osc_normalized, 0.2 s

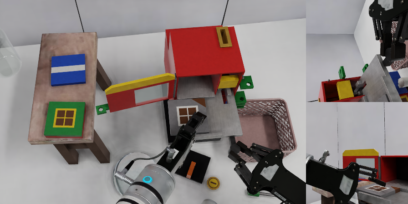R 310 -99 219, 73 68 -3, 68 -73 0, 18. L 361 -25 229, 71 -58 -39, -31 25 -92, 48. Camera 109 81 834, 46 -6 -88, -12 -99 0

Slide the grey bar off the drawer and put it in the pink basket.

[0.000, 0.000, 0.000, 0.000, 0.000, 0.000, 1.00, 0.001, 0.088, 0.002, -0.118, -0.141, 0.003, -0.58]
